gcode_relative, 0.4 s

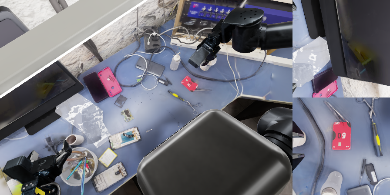R 325 -404 133, 0 0 -100, 98 20 0, 29. L 360 318 222, 79 -24 -57, -28 -96 2, 107. Camera 162 33 853, 22 -15 -96, -58 -82 0

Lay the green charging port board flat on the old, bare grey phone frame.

T1 G91 G1 X5.4 Y46.4 Z-2.8 A-0.3 B-0.1 C-3.8 S28.7
